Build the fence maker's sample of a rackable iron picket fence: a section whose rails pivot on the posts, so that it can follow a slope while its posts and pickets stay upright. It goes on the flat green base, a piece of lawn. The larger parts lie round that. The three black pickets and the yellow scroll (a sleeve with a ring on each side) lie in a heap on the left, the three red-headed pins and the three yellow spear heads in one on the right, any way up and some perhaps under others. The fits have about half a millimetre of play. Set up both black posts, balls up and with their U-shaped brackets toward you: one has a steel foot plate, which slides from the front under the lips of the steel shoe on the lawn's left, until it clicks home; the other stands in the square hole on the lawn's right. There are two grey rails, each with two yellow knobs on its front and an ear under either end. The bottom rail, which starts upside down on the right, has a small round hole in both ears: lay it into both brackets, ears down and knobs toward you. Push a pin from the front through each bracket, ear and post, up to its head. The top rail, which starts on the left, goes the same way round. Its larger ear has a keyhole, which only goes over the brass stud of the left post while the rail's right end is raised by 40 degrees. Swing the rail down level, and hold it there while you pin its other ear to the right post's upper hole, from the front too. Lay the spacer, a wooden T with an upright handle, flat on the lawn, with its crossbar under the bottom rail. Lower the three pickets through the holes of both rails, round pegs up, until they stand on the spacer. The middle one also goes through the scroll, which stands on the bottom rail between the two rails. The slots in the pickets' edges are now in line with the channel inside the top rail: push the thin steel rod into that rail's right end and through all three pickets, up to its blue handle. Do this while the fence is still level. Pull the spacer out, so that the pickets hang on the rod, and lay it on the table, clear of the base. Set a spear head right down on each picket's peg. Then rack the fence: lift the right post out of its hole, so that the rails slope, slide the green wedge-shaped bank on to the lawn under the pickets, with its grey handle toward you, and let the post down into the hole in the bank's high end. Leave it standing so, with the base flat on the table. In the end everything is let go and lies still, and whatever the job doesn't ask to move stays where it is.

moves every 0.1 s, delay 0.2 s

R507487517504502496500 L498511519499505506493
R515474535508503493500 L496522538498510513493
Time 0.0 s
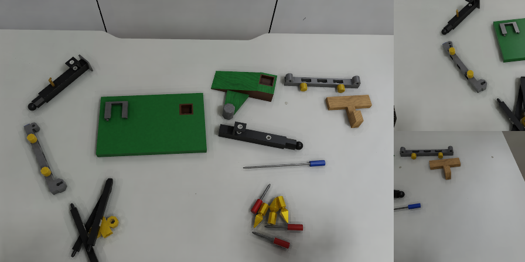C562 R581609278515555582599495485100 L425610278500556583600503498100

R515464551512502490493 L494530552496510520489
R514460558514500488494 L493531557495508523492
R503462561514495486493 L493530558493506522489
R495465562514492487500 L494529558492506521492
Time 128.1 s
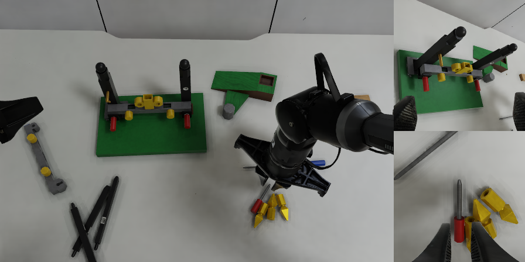C562 R535660310496599491583499444014 L439613319552547571575435488069

L505496497502501497500
L505496497502501497500
L504497498
L503497499
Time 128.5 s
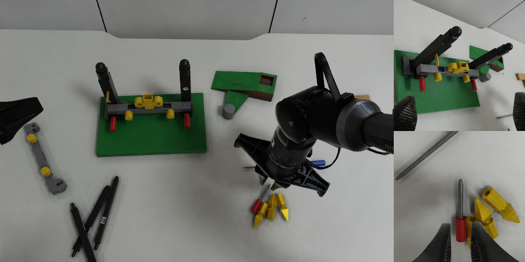C562 R535660310495599491582499443014 L440612318553546571574434487069

L501498499
hold
hold
hold
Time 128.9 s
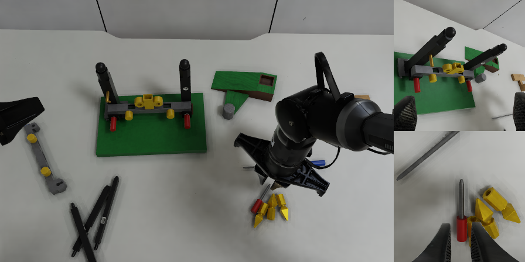C562 R534660310495599491582499443014 L441611318554544572573433485069

hold
R499510498
R499519497
R499521498499500501500
R499521498
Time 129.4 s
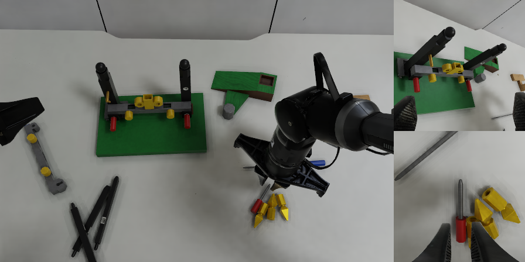C562 R535661310496599490582498443014 L441611318554544572573433485069

R499518498
R499516498
R500513498
R500511498
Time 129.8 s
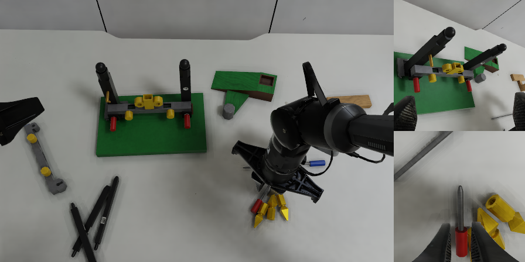C562 R534667309495599489582498442014 L441611318554544572573433485069

R500511498
R500511498
R500511498
R501510498
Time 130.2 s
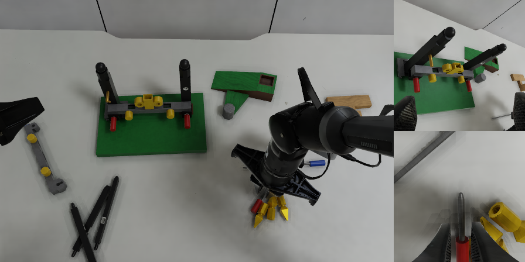C562 R534670309495599489581498442014 L441611318554544572573433485069

R501507498
R500504498
R501503498
R501502498
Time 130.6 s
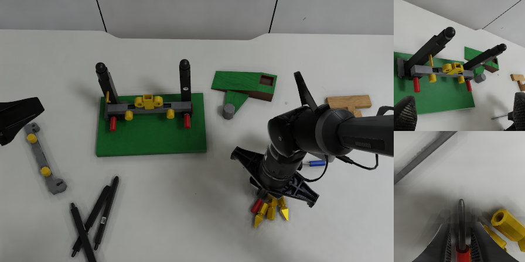C562 R534672309495599489581498442013 L441611318554544572573433485069

R500502498
hold
hold
hold
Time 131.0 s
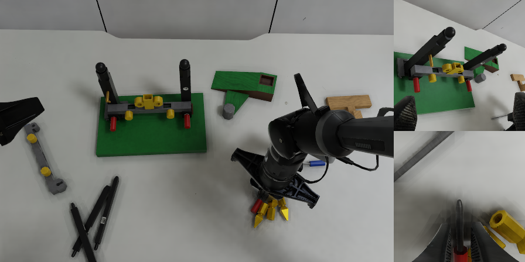C562 R534673309495599489582498443013 L441611318554544572573433485069

hold
R500500500500500500486
R500500500500500500486
hold
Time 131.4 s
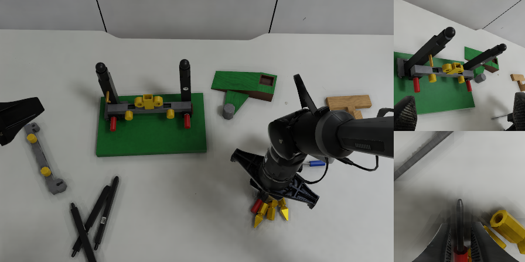C562 R534673308495599489582498443009 L441611318554544572573433485069

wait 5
R500492500
R500483500
R495476505500495500497
R490470511500490500497
R480478523501481500497
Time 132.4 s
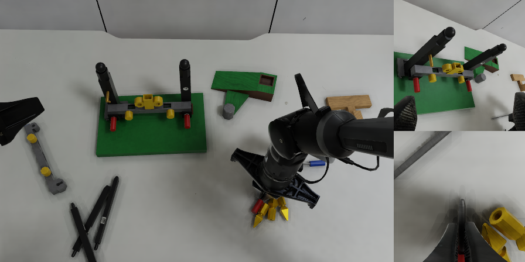C562 R534671308495599489582498443004 L441611318554544572573433485069

R473488531502473500497
R468498537502467499497
R466503538501464498497
R472507533501469498497
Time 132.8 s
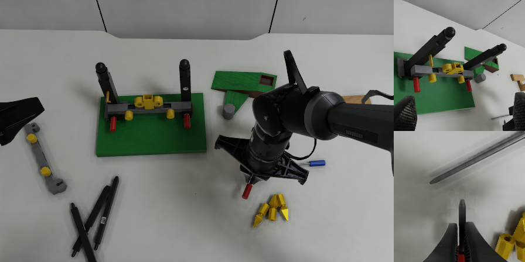C562 R526666316495599489592500461004 L441611318554544572573433485069

R478510527502474499497
R489512516501485499497
R496513508501492499497
R500507504501497499497
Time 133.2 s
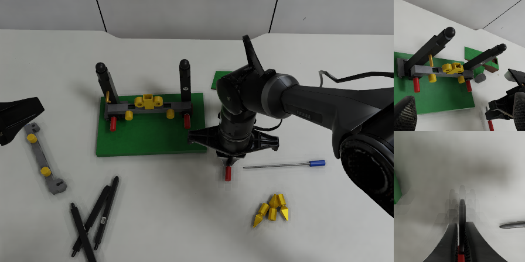C562 R516670325499599489600500493004 L441611318554544572573433485069

R500501505
R500500505
R500500505
R500500505
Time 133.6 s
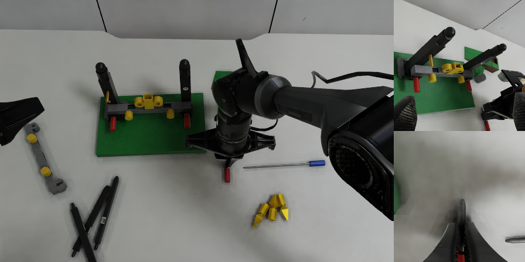C562 R516673325500599488600499497004 L441611318554544572573433485069

R500500504
R500500504
R500500503
R500500502
hold
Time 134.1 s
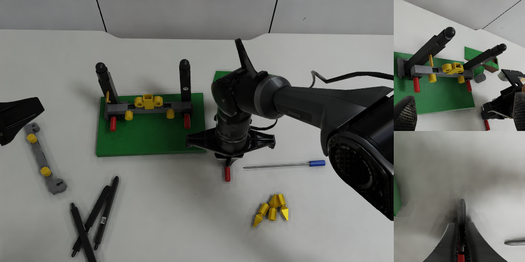C562 R516673326501599489600499498004 L441611318554544572573433485069

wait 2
R500500500500500500514 L496512499489494493500
R500500500500500500507 L491522498479488485500
R500500500500500500512 L487531497471483479500
R501498498499500500507 L484536496467480478500
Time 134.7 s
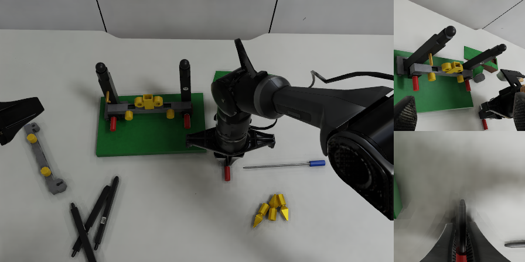C562 R516673326501599489600499498010 L440612318554545571571430490069

R501484499 L484537496467479478500
R501471500 L484536496467479478500
R501463496505501496500 L485536496467478479500
R502459490510502493500 L485535495467478479500
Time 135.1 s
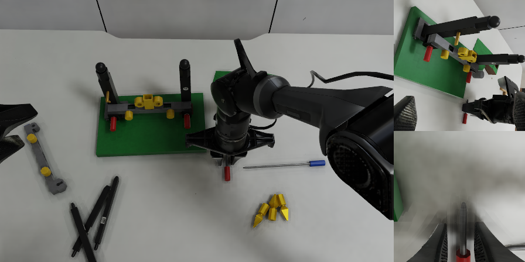C562 R515672327501599490600499499018 L435623317552556564544418536069

R501467482517503491505 L484535496468478480500
R503477474521503491505 L483534497468477481500
R502483470525502495507 L483532498468477482500
R500484471528501501505 L482532498468477483500
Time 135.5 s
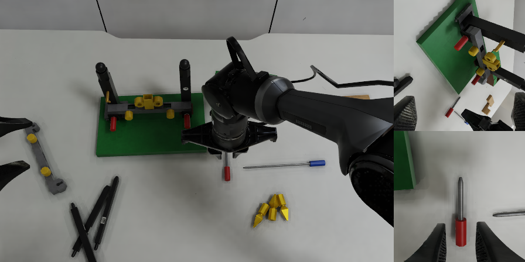C562 R516661324508600503600492498022 L432633315553565555515429568069

R499489475526500508506 L482533498468476484500
R498494479524499512500 L482534498468476484500
R498503491515499510500 L482534498468475485500
R499510501508500506500 L482534497468475486500
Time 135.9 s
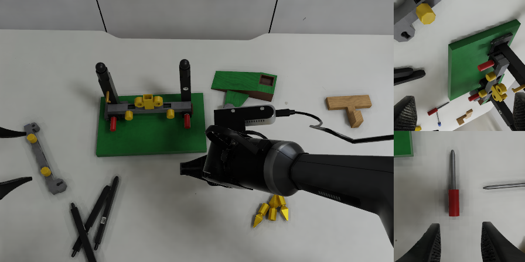C562 R516658313507594535600494498030 L426645315554572543477463590069

R499507504503500503500 L485528498474480490500
R502504502 L488522498480484493500
R504503499 L492514499489492497500
R505502498 L494508500495496499500
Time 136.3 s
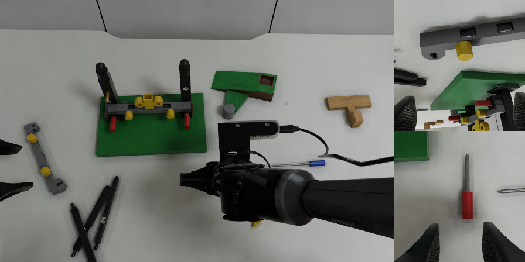C562 R514659314500591542600501499030 L422653314556576534454494589069

R505502498 L496504501
R505502498 L496503502
R505502499 L497503502
R504501499 L497503501
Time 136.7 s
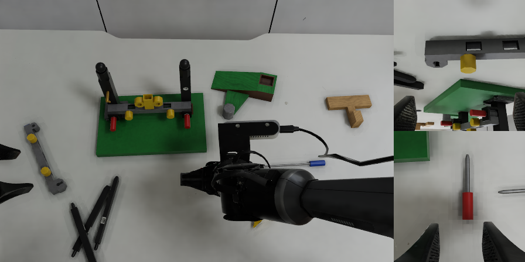C562 R514659314500591541600501499030 L421655313556576532449501586069

R502500500 L497502501
L498502500
hold
hold
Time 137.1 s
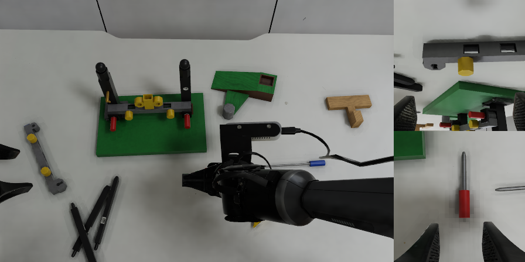C562 R515660314500591541600500498030 L421656314555577532449501586069

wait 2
R502510505
R503518508
R501519508
R499518507
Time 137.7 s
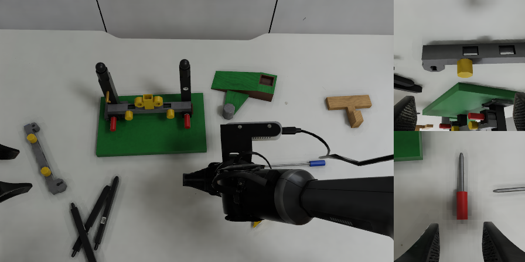C562 R516661314502591541600499497030 L420656314555577532449501586069

R497515506
R497514505
R497511504
R496509503
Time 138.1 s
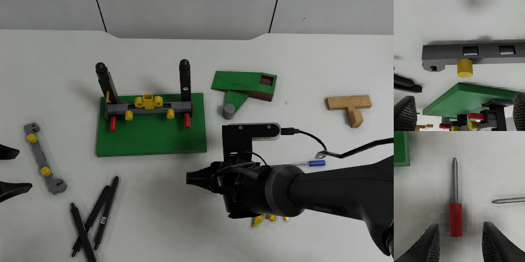C562 R517667317503591541600498497030 L420656314555577532449501586069

R496509503
R495509504
R495508504
R494506504
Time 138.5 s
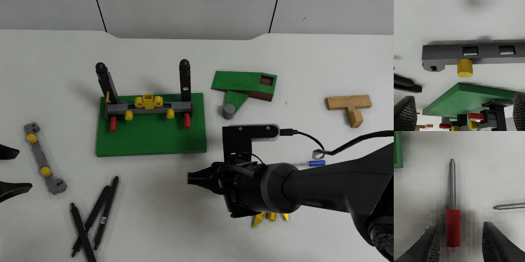C562 R518671318503591541600498497030 L420656314555577532449501586069

R493503503
R493501502
R493499502
R493499502
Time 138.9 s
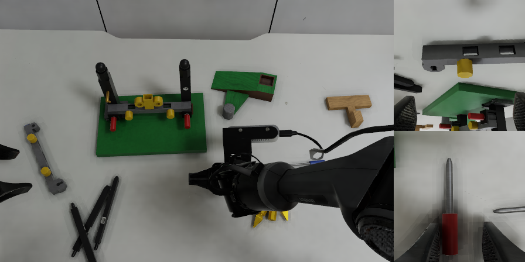C562 R518672319503591541600498497030 L420656314555577532449501586069

R493499502
R493499502
R495499501
R497500501
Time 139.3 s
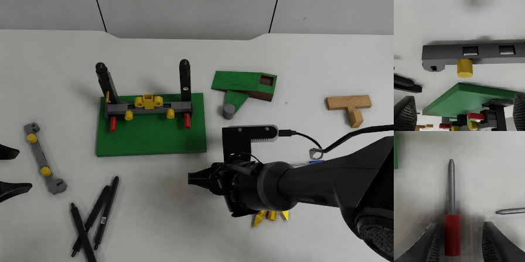C562 R517672319502591541600498497030 L420656314555577532449501586069

hold
hold
hold
hold
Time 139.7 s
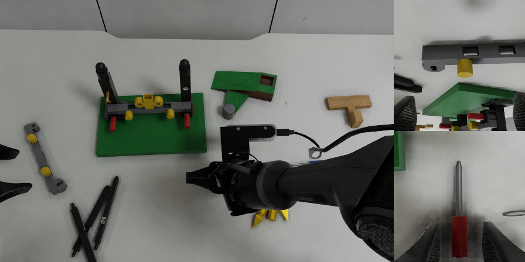C562 R516672319501591541600500498030 L420656314555577532449501586069

R500500500500500500470
R500500500500501500470
R500500500500501500484
R500500500500500500491
R500500500500500500491
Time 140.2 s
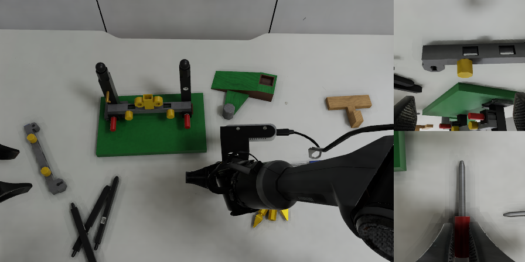C562 R516672319501591541600500498010 L420656314555577532449501586069

R500500499500500500491
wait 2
L505507504500500500481
L511514507500500500481
L510511507500500500491
L511511507501500499486
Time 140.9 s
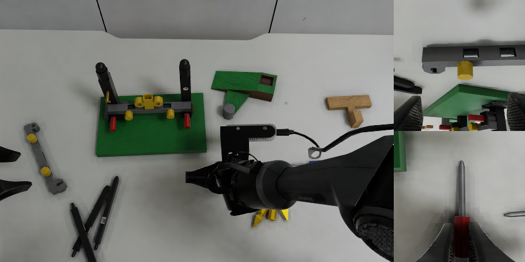C562 R516672319501591541600500497010 L421657314555577531449501586056

L512511506500499499486
L512512506500499499493
L511510505
L509509503
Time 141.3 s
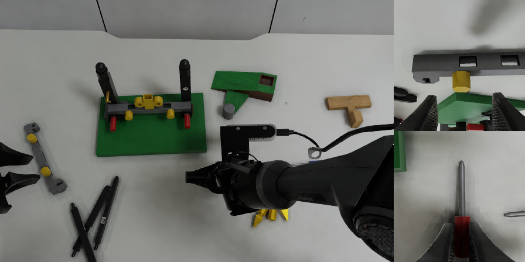C562 R516672319501591541600500497010 L423661316555577532449501586038

L509508502
L508507502
L509507502
L508507502
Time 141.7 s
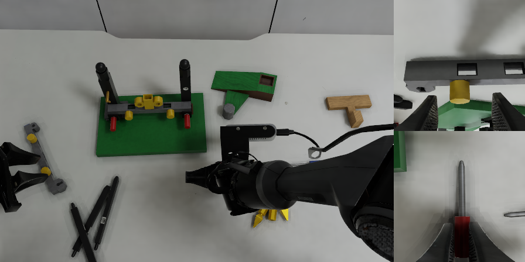C562 R516672319501591541600500498010 L425664318555577532449501586038

L507506501
L506503500
L504501499
L504500499
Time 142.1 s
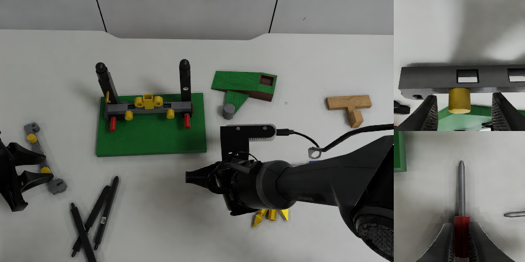C562 R516672319501591541600500498010 L427666319555577532449501586038

L504500498
L504501498
L503500499
hold
hold
